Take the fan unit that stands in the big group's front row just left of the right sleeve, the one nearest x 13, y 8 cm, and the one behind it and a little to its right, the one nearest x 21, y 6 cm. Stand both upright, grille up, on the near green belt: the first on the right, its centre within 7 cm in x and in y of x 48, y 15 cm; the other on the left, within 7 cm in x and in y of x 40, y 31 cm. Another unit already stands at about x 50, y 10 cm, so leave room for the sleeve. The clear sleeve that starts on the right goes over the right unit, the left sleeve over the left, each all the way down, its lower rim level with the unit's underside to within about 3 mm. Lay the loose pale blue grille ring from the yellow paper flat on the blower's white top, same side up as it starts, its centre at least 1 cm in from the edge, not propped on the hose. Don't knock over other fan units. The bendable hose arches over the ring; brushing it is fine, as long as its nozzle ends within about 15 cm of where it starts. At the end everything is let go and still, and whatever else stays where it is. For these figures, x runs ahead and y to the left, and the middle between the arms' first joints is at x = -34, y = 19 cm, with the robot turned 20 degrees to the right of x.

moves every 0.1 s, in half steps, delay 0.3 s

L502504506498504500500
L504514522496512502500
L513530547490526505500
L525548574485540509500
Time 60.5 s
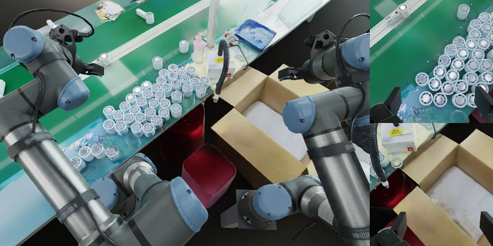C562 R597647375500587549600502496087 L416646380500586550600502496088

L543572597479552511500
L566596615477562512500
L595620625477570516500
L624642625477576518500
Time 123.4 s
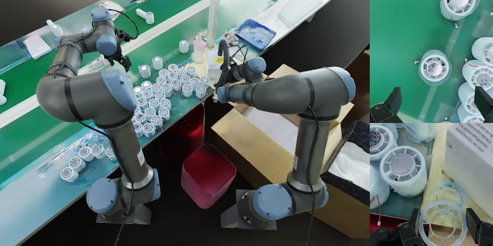C562 R549744450455582535561500579059 L417714447500600500589500455087

R520466505
R522466508
R520466507
R518470507
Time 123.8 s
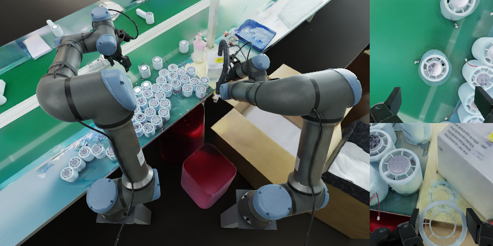C562 R553740451455582535561500579059 L417714447500600500589500455087

R516468505
R518468505
R520464505
R520466505
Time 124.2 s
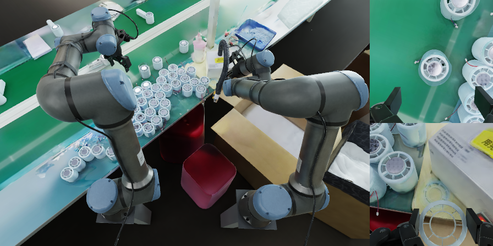C562 R556735451455582535561500579059 L417714447500600500589500455087

R520464505
R520464507
R518464505
R516470505
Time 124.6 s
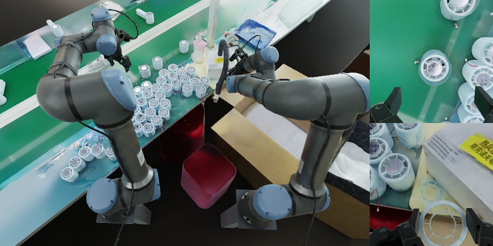C562 R559731452455582535561500579059 L417714447500600500589500455087

R516470505
R518468505
R518464505
R518464505
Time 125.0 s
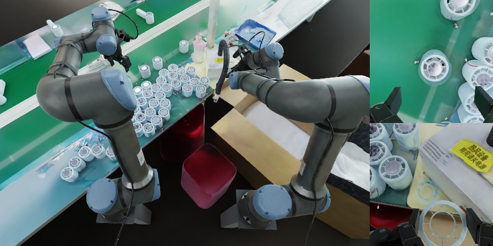C562 R562726452455582535561500579059 L417714447500600500589500455087

R512474505
R506484502
R502492502
R502492502
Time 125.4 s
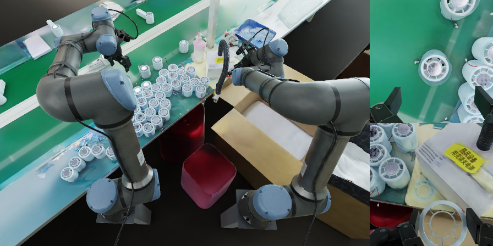C562 R565721453455582535561500579059 L417714447500600500589500455087

R502494502
R500494502
R500494502
R500496502
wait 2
